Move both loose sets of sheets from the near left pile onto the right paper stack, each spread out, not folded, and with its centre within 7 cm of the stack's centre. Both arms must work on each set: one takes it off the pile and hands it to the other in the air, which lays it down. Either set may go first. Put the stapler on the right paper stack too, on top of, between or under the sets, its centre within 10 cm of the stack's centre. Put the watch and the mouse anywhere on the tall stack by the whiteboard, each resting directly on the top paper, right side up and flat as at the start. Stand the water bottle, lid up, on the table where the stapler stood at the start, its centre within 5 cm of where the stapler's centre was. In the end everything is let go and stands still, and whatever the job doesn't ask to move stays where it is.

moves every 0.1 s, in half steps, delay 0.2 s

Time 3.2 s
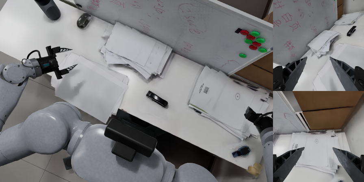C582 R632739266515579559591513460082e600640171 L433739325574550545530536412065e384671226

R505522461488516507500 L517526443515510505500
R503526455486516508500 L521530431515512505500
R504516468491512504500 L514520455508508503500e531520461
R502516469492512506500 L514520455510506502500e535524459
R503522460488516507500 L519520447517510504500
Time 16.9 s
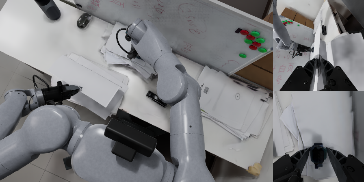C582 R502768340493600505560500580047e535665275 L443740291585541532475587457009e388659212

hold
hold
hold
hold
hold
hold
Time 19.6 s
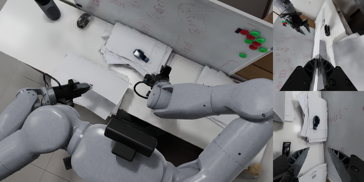C582 R529738306505578563539441571052e580631260 L456738293585540535476588459009e388662211

R542498439521494493500 L575482514504498494491
R540502440517494493500 L572482511505498496491
R536502442517494493500 L571484509
R534498442518494492500e537552474 L575486508503500497491e519546499
R529500440517496493500e546560464 L572484507504500494491e522548500
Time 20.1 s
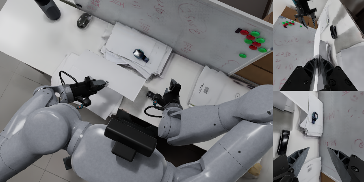C582 R539736294505562578530425558052e586636256 L474735296585537537478590462009e391670211

R521500441517498495500 L572486507504498494491
R507496443519496494500 L574488502505498496491
R500498444517494493500e581594367 L574486500504500494491
R498498442517504495500 L574490495
R473490446519500494500 L576494490503500497491
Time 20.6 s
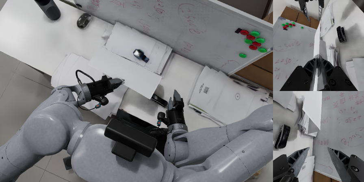C582 R541732282501544590519412543052e597653244 L491732298586534539480591465009e396681212

R468494448516500496500 L569492489505498496491
R487504469e505546429 L566494481502498495491
R501510487 L564498476502500495491
R504504498 L561500475
L537502485
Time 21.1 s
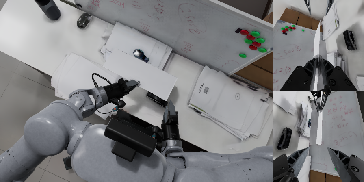C582 R536729272501531595515406531052e604671218 L508732295586531541482593468009e402690212

Re504504468 L529502486501498497491
Re505504459 L529504486
R507504497 L530502483e506510504
L525502487e503508507
L521504487
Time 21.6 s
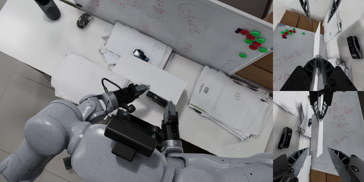C582 R536729272501531595515406531052e605672214 L516732292586529542483594469009e406694211

Re502502464 L515502489
Re503502460 L512502493
R507502497 L512502493501500497491
L512504493
L514504492
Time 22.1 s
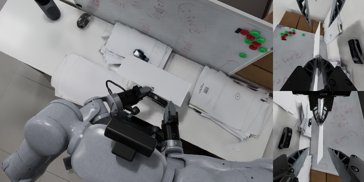C582 R536730272501531595516406531052e605672209 L521732290586529542484594469009e408695212

L510500494
Re501500476 L505500496
Re500500478
R504502498
hold
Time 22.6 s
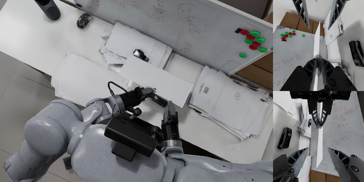C582 R536729272501531595515406531052e605673207 L523732289586528542484594470009e409696212

hold
hold
hold
hold
R501506517
